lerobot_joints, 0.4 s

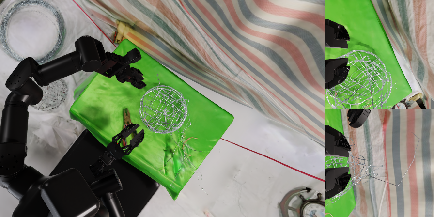R joints 13 -12 59 -113 2 3 -71, 331 -7 191, 97 -19 -12, -19 -98 -5, 20. L joints -59 41 -57 -81 81 66 -5, 515 121 126, 19 -54 -82, -53 -76 37, 19. Camera 420 -76 1493, 4 3 -100, 60 -80 0
{"right_j1.pos": 13.1, "right_j2.pos": -12.4, "right_j3.pos": 59.5, "right_j4.pos": -113.4, "right_j5.pos": 1.9, "right_j6.pos": 2.6, "right_j7.pos": -70.9, "right_grip.pos": 24, "left_j1.pos": -59.4, "left_j2.pos": 41.3, "left_j3.pos": -57.3, "left_j4.pos": -81.2, "left_j5.pos": 80.5, "left_j6.pos": 66.0, "left_j7.pos": -5.3, "left_grip.pos": 24}

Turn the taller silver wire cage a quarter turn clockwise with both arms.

{"right_j1.pos": 13.1, "right_j2.pos": -12.4, "right_j3.pos": 59.5, "right_j4.pos": -113.6, "right_j5.pos": 1.9, "right_j6.pos": 2.8, "right_j7.pos": -70.9, "right_grip.pos": 24, "left_j1.pos": -59.4, "left_j2.pos": 41.3, "left_j3.pos": -57.3, "left_j4.pos": -81.3, "left_j5.pos": 80.7, "left_j6.pos": 66.1, "left_j7.pos": -5.3, "left_grip.pos": 25}
